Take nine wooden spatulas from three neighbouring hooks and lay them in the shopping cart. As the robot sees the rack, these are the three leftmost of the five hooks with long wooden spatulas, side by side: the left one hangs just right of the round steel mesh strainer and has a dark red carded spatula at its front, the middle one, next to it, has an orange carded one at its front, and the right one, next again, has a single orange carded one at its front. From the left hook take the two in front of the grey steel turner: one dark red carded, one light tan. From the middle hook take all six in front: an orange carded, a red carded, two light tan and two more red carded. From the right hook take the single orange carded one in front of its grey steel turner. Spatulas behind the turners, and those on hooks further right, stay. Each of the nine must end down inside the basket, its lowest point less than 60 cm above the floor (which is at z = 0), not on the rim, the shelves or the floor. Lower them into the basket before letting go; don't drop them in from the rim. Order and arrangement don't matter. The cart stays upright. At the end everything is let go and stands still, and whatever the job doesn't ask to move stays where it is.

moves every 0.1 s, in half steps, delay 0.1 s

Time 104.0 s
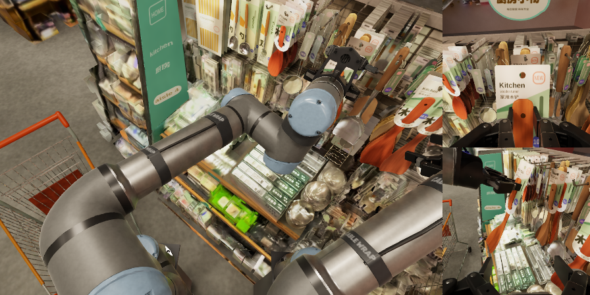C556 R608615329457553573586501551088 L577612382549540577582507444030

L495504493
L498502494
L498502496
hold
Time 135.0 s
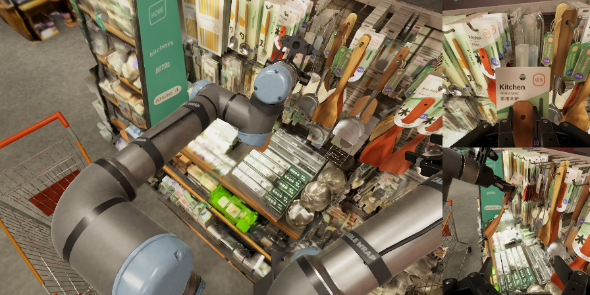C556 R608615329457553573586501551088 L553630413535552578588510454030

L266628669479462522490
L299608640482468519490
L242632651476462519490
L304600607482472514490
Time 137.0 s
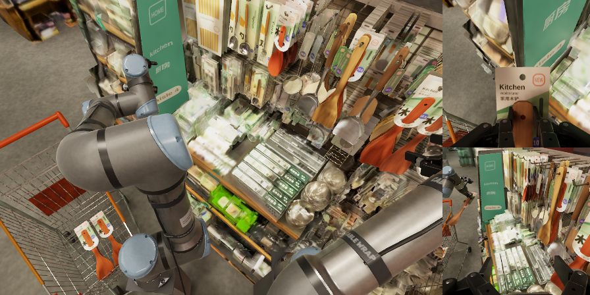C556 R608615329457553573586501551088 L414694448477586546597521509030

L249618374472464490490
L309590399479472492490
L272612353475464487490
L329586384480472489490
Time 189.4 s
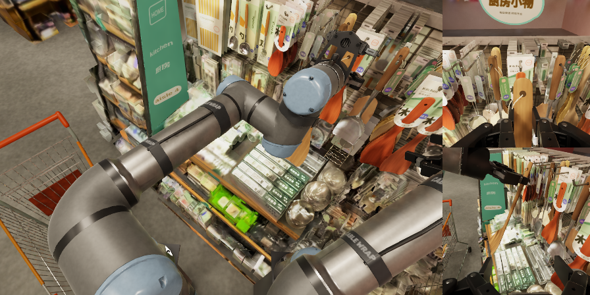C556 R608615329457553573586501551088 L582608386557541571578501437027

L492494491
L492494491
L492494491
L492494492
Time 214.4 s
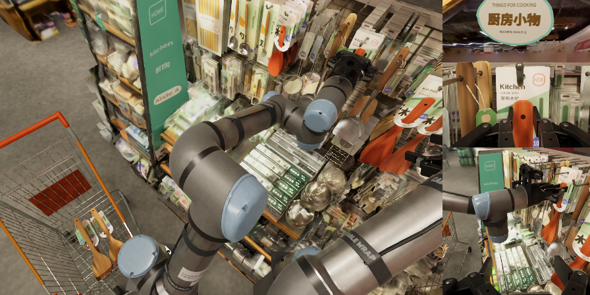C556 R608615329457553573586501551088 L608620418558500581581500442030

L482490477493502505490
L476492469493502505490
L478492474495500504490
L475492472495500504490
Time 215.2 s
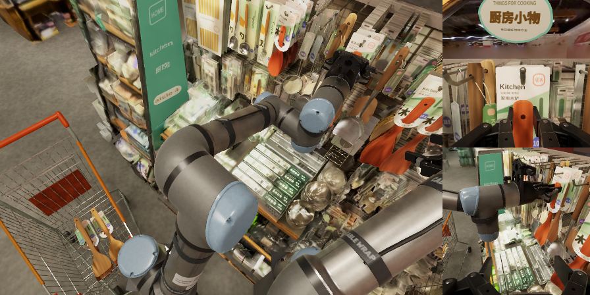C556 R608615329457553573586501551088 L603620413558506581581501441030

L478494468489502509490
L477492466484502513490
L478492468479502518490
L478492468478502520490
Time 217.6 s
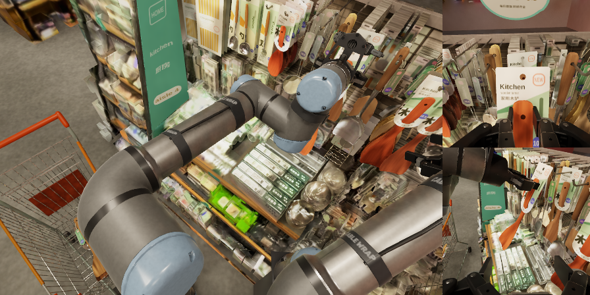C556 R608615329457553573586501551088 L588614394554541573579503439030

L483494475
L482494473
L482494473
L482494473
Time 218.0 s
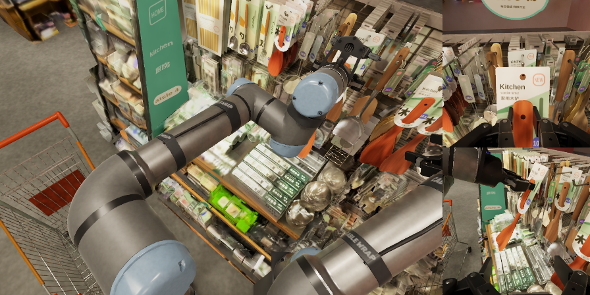C556 R608615329457553573586501551088 L585614391554541573579503439030

L482494473
L483494475
L484494477
L484494478
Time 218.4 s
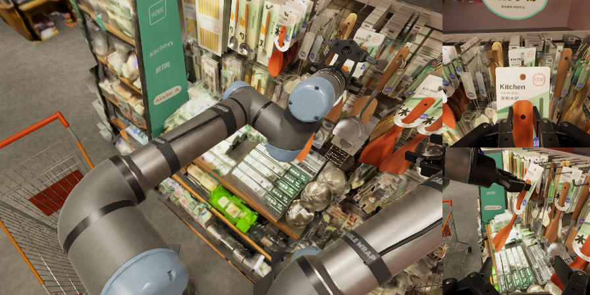C556 R608615329457553573586501551088 L583613388554541573579503439030

L487494479
L488494481
L490494482
L491494484
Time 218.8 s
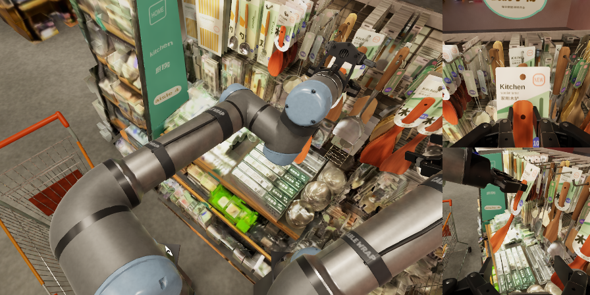C556 R608615329457553573586501551088 L581613386554541573579503439030

L492494486
L492494486
L493494488
L493496490
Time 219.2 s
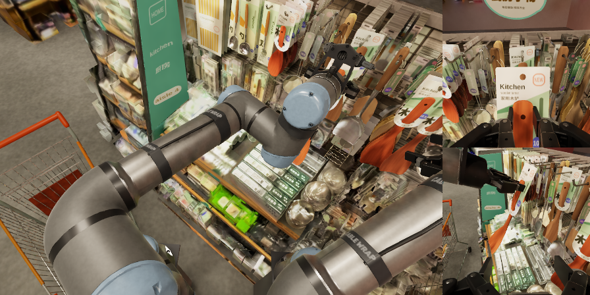C556 R608615329457553573586501551088 L580613384554541573579503439030

L496496491
L496496491
L496496491
L496496491
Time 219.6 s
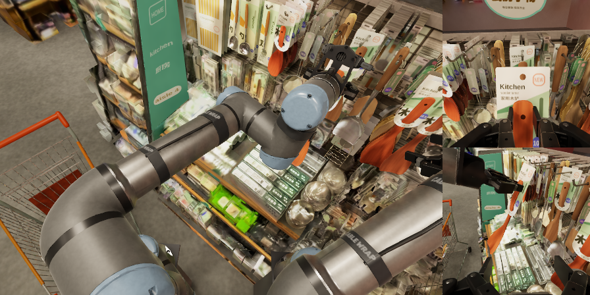C556 R608615329457553573586501551088 L579613383554541573579503439030

L496496491
L496496491
L496494491
L496494491
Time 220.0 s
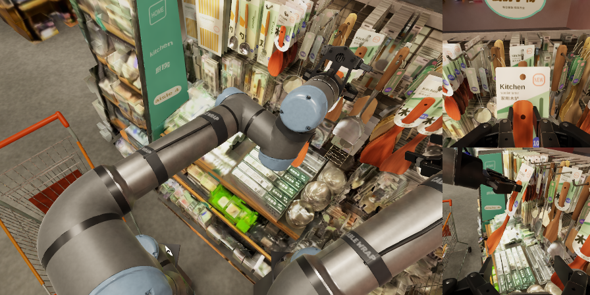C556 R608615329457553573586501551088 L578613382554541573579503439030

L497494493
L497496493
L497496493
L498496494
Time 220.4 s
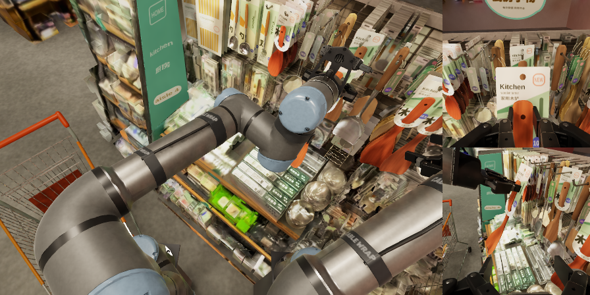C556 R608615329457553573586501551088 L577613382554541573579503439030

L499496494
L500496496
L501496497
L501496497
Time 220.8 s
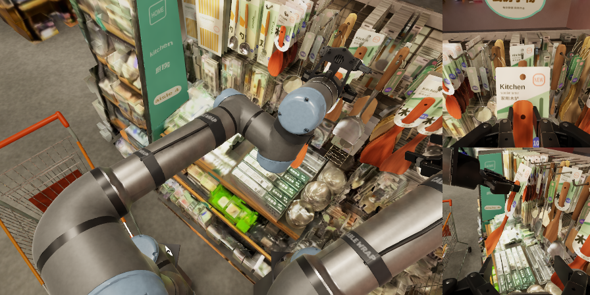C556 R608615329457553573586501551088 L577613381554541573579503439030

L502496499
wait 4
L495504509
L484516529497496503490
L461536562495490509490
L434560604493484514490
L399588645490476517490
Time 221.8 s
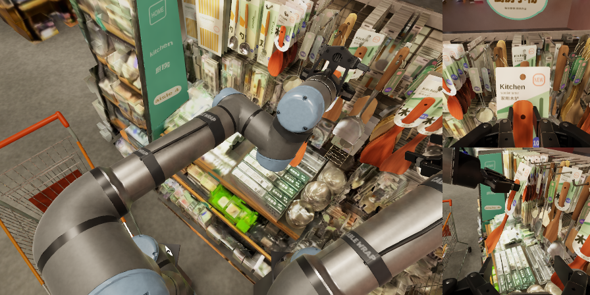C556 R608615329457553573586501551088 L576614384553541574580503440030

L360612681486468523490
L379594649488474518490
L346612670485468521490
L306632687482464523490
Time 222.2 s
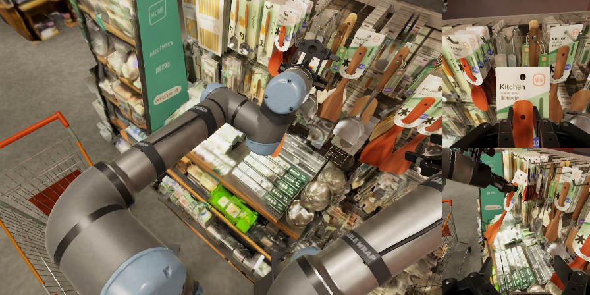C556 R608615329457553573586501551088 L562624402541548577586508449030

L334610651484470518490
L285632670478464520490
L335600622483472516490
L277626640477464518490
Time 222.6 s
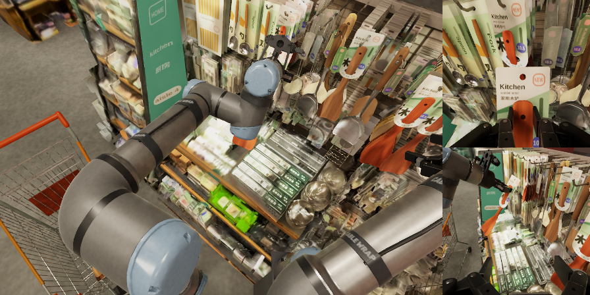C556 R608615329457553573586501551088 L541638422526556578591512461030

L324600603482472514490
L256630621475464517490
L307602588481472512490
L235634597473462514490
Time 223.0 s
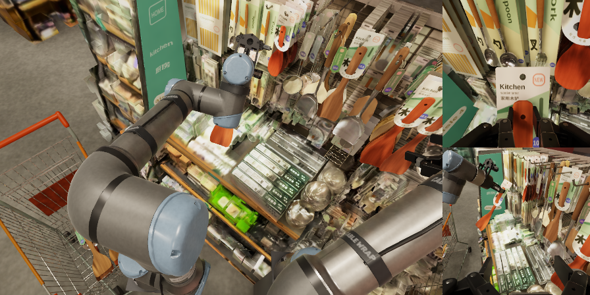C556 R608615329457553573586501551088 L518651437512564576595516472030

L292606569478470509490
L219638570470462511490
L279608548477470508490
L205640538468462507490
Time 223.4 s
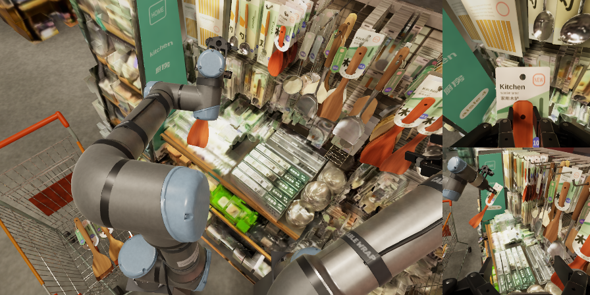C556 R608615329457553573586501551088 L489665447499571570597518484030

L271608523476470506490
L200640504467460503490
L268608496475470502490
L203638470468460501490
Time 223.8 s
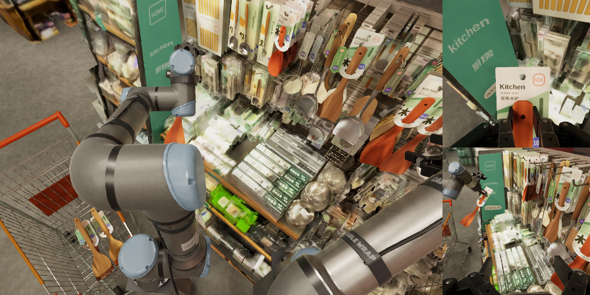C556 R608615329457553573586501551088 L458679451487578561598520496030

L272606469474470500490
L212634436468460496490
L280604443474470496490
L227632405468460492490
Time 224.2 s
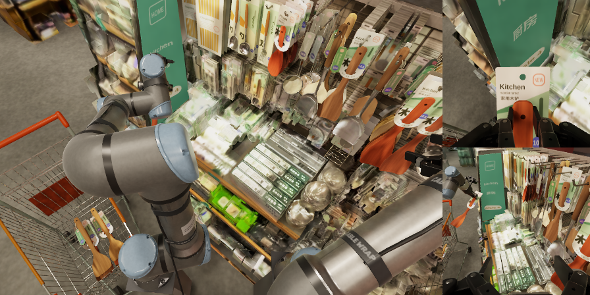C556 R608615329457553573586501551088 L427693448479585549598520508030

L294602418475470493490
L248626377471462488490
L309596399478470490490
L274618357474462485490
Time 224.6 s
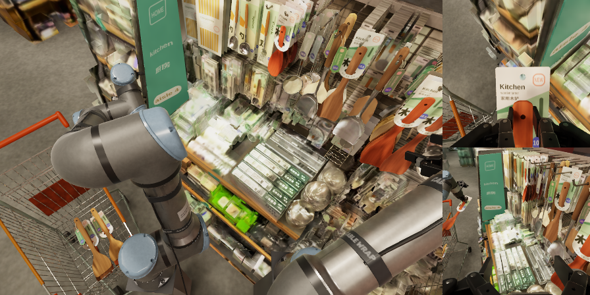C556 R608615329457553573586501551088 L398706438475590536596519519030

L331592385479470487490
L302612341475464482490
L353586374481472486490
L331604333479466481490
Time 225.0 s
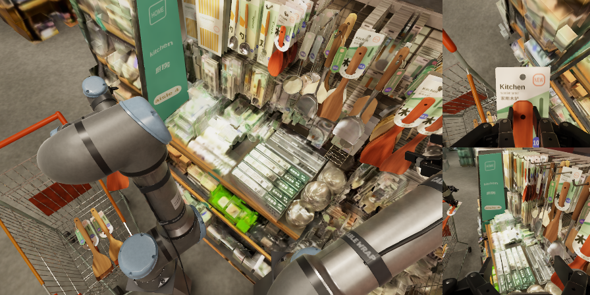C556 R608615329457553573586501551088 L374718423476594524594516531030

L323614297477460477490
L358594330482468479490
L361600305482464477490
L375600292485462474490
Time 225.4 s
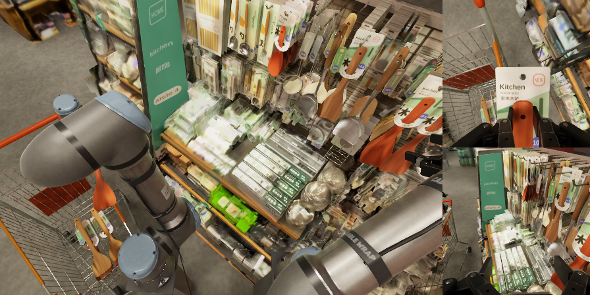C556 R608615329457553573586501551088 L354730403481597512589512543030

L405580334487470479490
L414580324489468479490
L428578326491470478490
L438576324492470477490
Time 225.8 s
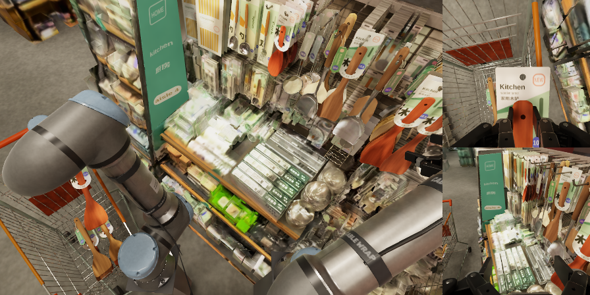C556 R608615329457553573586501551088 L341740381488599505584507554030

L450570337492472477490
L465558361494476481490
L478542396496482486490
L488528431498488490490
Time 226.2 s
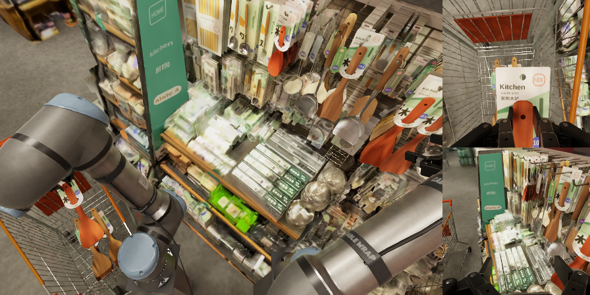C556 R608615329457553573586501551088 L334748362497600501577502564030

L494518461499492494490
L500510478500496496490
L502506488
L501504493
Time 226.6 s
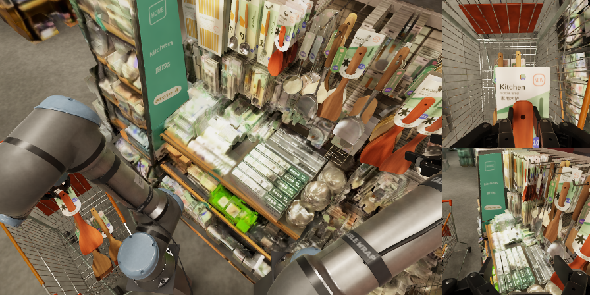C556 R608615329457553573586501551088 L332751356499600500575500566030

L502504495
L503504497
L504502498
hold
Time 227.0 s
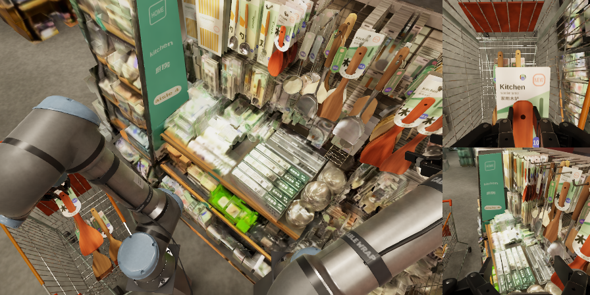C556 R608615329457553573586501551088 L332751355500600500575500567030

hold
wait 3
L494506502
L483528507
L469564513499500498490
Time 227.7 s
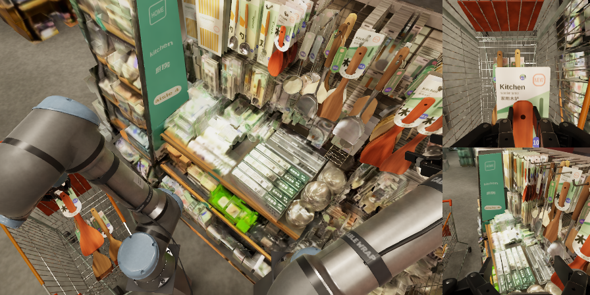C556 R608615329457553573586501551088 L333751355501600500574499567030

L452608520
L439656526498500494490
L436702527499500492490
L439746526499500492490
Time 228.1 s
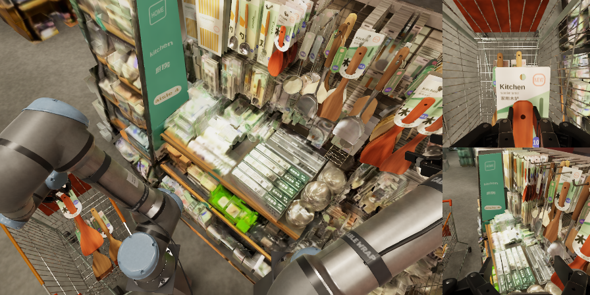C556 R608615329457553573586501551088 L328763357502600500574499567030

L457702521499500494490
L470726517499500492490
L486746513499500492490
L501778506499500492490
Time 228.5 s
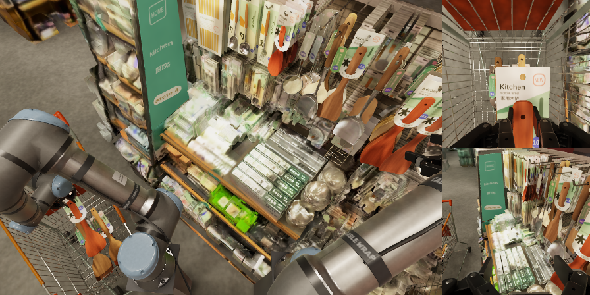C556 R608615329457553573586501551088 L322789360505600499574497567030

L508724503499500494490
L523732499499500494490
L538726492499500494490
L548722490499500494490
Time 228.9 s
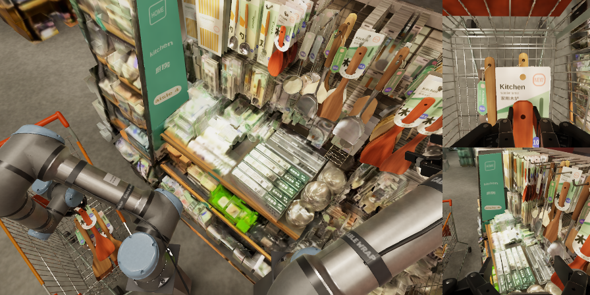C556 R608615329457553573586501551088 L322815360508600499574495567030

L552702489499500494490
L545656489
L532604493
L520562496
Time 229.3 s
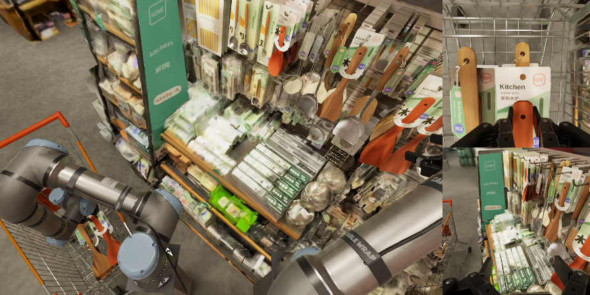C556 R608615329457553573586501551088 L327842359511599499574493567030

L510532498
L506516499
L503508501
L502504499
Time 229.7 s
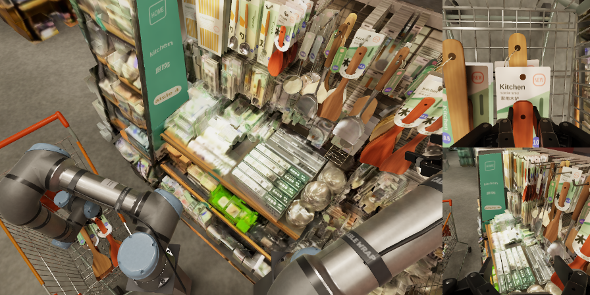C556 R608615329457553573586501551088 L329847359511599499574493567030

hold
hold
hold
hold
L498498501500500500514
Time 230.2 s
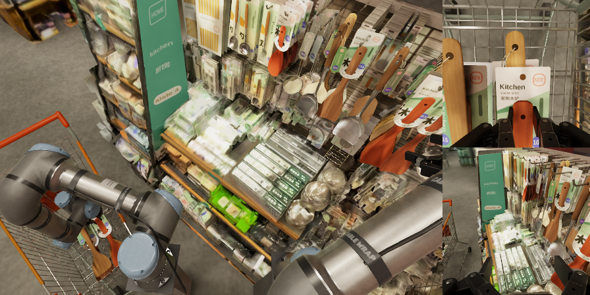C556 R608615329457553573586501551088 L329848359511599499574493567030

L498500501500500500514
L498500501500500500514
L498500501500500500514
L498500501500500500511
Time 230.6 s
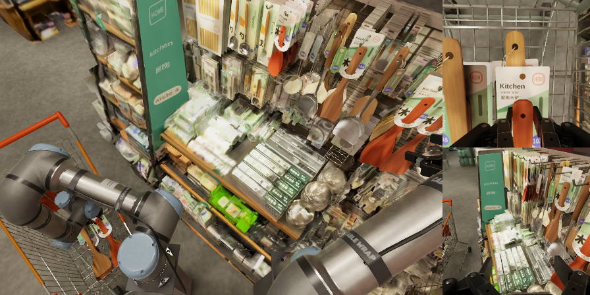C556 R608615329457553573586501551088 L330848359511599499574493567038

hold
hold
hold
hold
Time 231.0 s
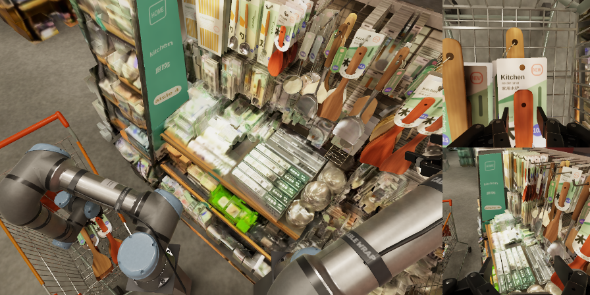C556 R608615329457553573586501551088 L329848359511599499574493567044

hold
L498488501
L490460502
L479416502501500502500
L470362502500500504500
L464310498501500508500
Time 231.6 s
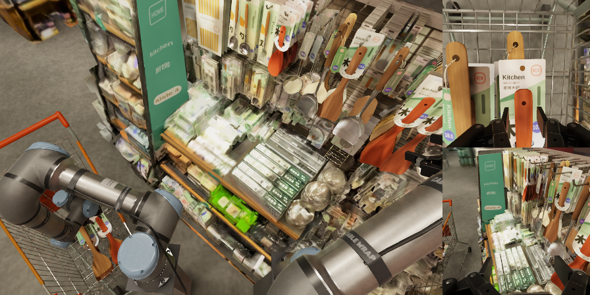C556 R608615329457553573586501551088 L328844359511599499574493567044

L468264492501500508500
L480230484502500510500
L489284485503500507500
L507272480503500507500
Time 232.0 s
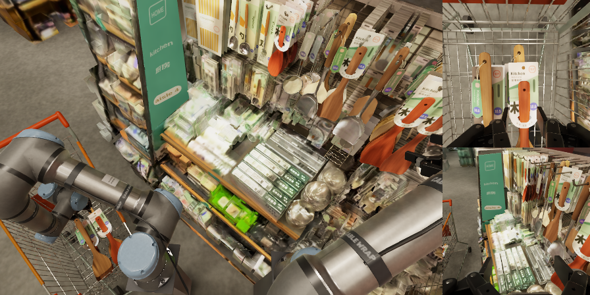C556 R608615329457553573586501551088 L324818359508600499574495567044

L525264472504500509500
L546248465504500509500
L544300470503500507500
L559306466503500507500
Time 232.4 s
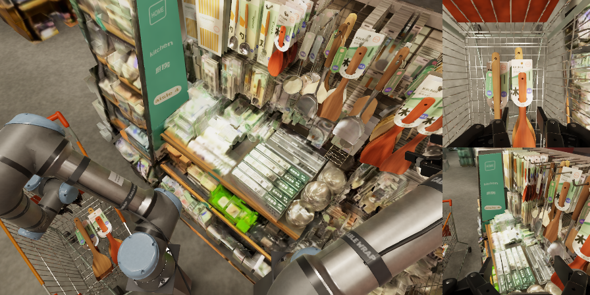C556 R608615329457553573586501551088 L326790356504600501574496567044

L571318463501500508500
L582324458501500508500
L587340459501500508500
L581370461501500508500
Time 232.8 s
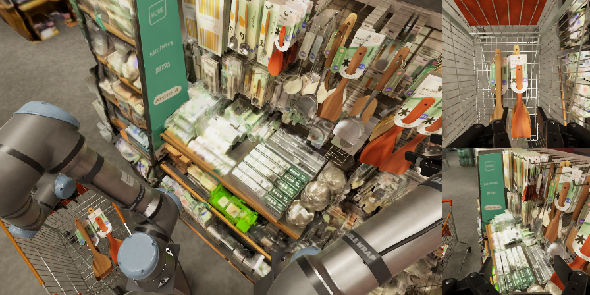C556 R608615329457553573586501551088 L333767352501600502575498567044

L565406470
L543442479
L528468488
L514484492
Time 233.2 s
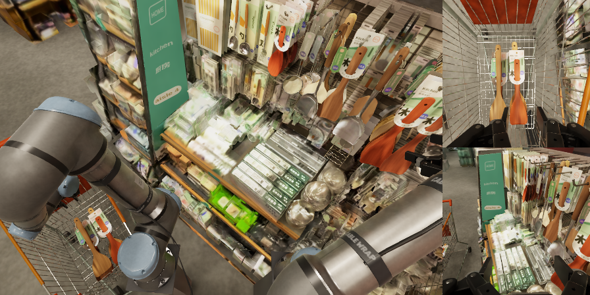C556 R608615329457553573586501551088 L341754349498600502575500566044

L507492495
L503498497
hold
hold
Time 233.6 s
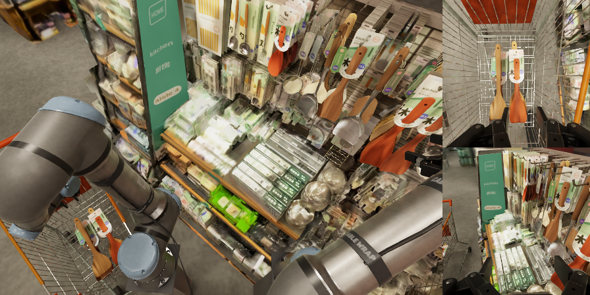C556 R608615329457553573586501551088 L343752348498600502575500567044

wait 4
L501498506
L500494520502502504500
L500486546503508507500
L501476578504514514500
L502464612506520519500
L511452649508526525500
L524438683511532530500
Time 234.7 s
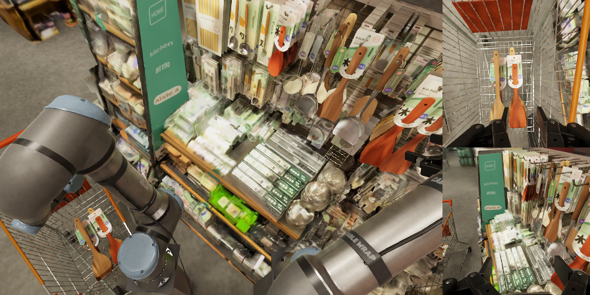C556 R608615329457553573586501551088 L343750356493600504578503563044

L545424718517536534500
L571410748521542539500
L563426699517534530500
L590414718522536532500
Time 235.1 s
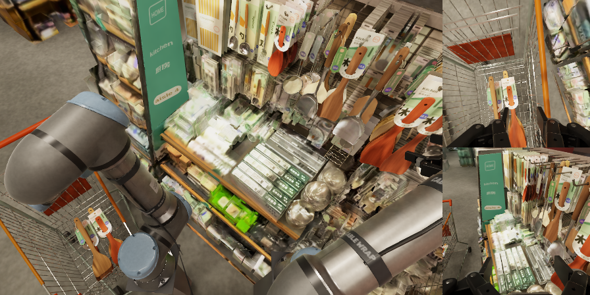C556 R608615329457553573586501551088 L347742380481598511585511551044

L624400736529540531500
L607418691524532525500
L651398716531538526500
L620422660523530518500
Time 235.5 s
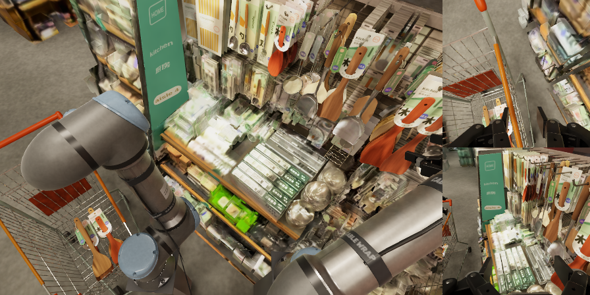C556 R608615329457553573586501551088 L359732405472593524590517540044

L669400689531536522500
L635422643524528516500
L694396674533536516500
L656418632525528513500
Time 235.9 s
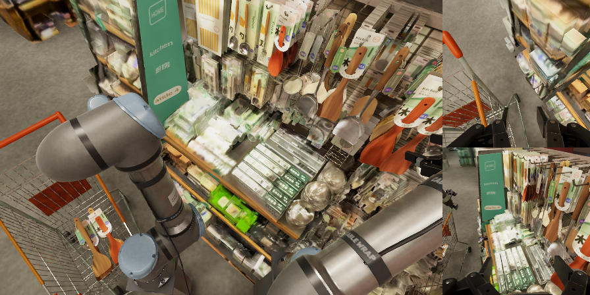C556 R608615329457553573586501551088 L376722426468587538593521529044

L722390655534538514500
L678412618528530510500
L749382635537538510500
L699408600529530507500
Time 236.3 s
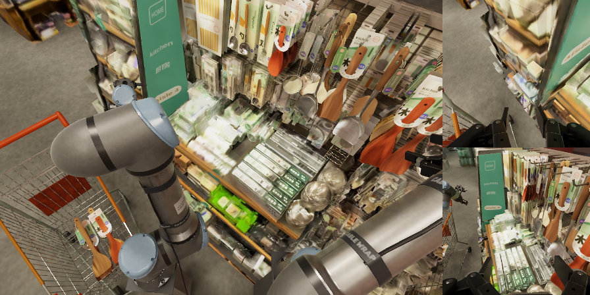C556 R608615329457553573586501551088 L398711443470580553595524519044

L772378608539538505500
L716404578531530502500
L789374577541540500500
L727402553532530499500
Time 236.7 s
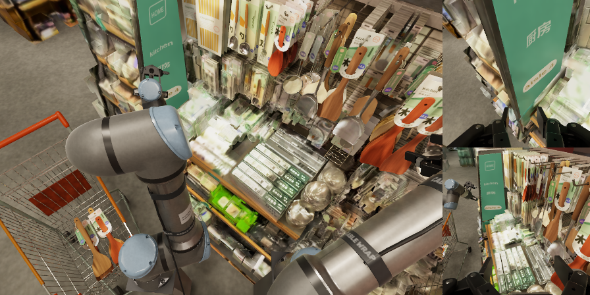C556 R608615329457553573586501551088 L426698456476570567597524509044

L801372544540540496500
L735400526531530496500
L806370509538540492500
L737398499530530494500
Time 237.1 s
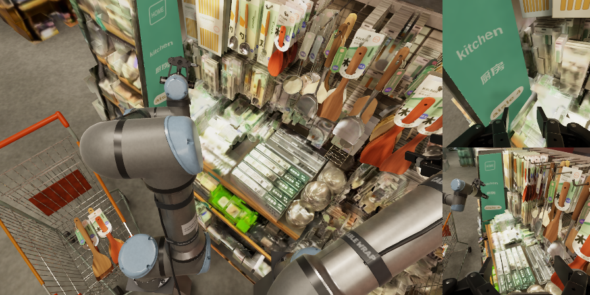C556 R608615329457553573586501551088 L457685462488560579597523498044

L802370474538540488500
L734400472528530490500
L793372443534540483500
L724402448527530486500
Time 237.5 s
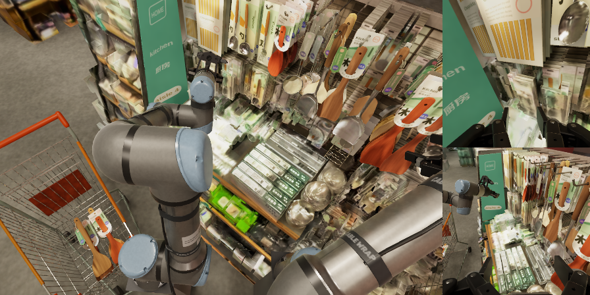C556 R608615329457553573586501551088 L489672461502548588597521487044

L779376414532538482500
L712404427524530485500
L758380390530538479500
L695408411523528484500
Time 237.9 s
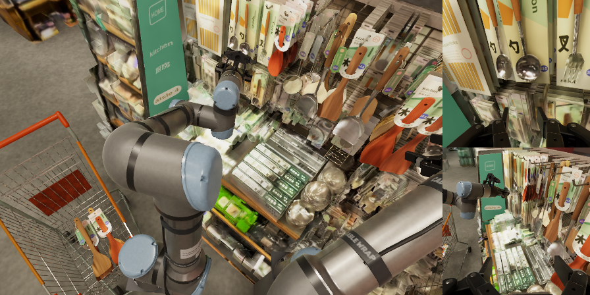C556 R608615329457553573586501551088 L519659453517537591595517475044

L733388373526536478500
L677414399519528483500
L707396362521534478500
L656420390516526482500
